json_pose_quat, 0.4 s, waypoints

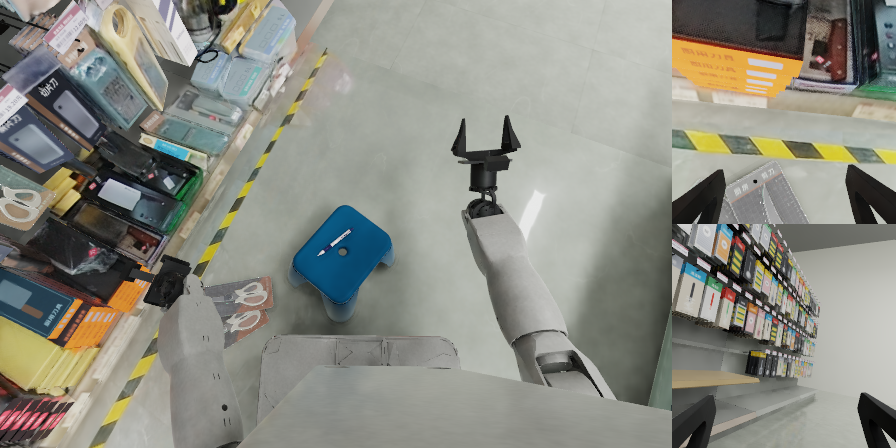R 642 -272 526, 84 8 54, 0 -99 15, 89. L 322 519 290, 28 62 -73, 94 -31 9, 74. Base. Camera 164 61 1156, 34 0 -94, 1 -100 0
{"right": {"position": [0.642, -0.272, 0.526], "rotation": [0.034, 0.475, 0.065, 0.877], "gripper": 0.089}, "left": {"position": [0.322, 0.519, 0.290], "rotation": [0.178, -0.744, -0.558, -0.321], "gripper": 0.074}, "base": [0.000, 0.000, 0.000]}

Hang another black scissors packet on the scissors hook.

{"right": {"rotation": [0.033, 0.474, 0.065, 0.877]}, "left": {"position": [0.319, 0.465, 0.172], "rotation": [0.067, -0.714, -0.675, -0.175], "gripper": 0.075}}
